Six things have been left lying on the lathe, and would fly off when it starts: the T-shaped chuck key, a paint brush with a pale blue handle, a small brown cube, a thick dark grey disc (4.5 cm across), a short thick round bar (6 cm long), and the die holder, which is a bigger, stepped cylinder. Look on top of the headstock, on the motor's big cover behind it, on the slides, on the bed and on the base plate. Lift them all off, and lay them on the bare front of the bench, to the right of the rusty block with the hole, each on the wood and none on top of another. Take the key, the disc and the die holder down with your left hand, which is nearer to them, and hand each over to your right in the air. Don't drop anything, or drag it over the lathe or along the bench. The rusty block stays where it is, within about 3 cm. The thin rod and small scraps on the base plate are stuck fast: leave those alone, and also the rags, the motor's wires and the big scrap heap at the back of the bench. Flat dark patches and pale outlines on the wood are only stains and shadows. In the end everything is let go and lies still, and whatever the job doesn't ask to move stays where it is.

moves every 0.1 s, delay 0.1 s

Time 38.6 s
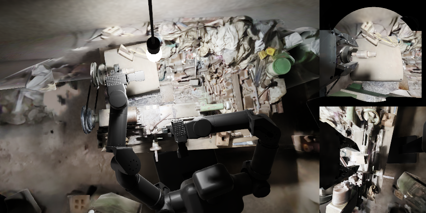C585 R513802249489599506403490477058e607732253 L445796322485593535513537408063e463736214

hold
hold
R500506499 L499504502
R500511499 L498509504
R499519499 L497520507
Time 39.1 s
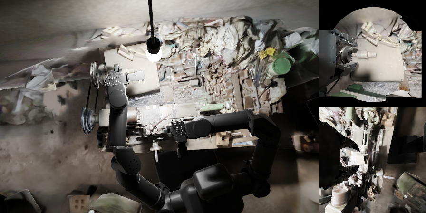C585 R513803249489599506403490477058e607733254 L445797323484592535513537408063e463737214

R499525499 L497527510
R499524498 L497526508
R500519498 L498521506
R500511498 L499512504
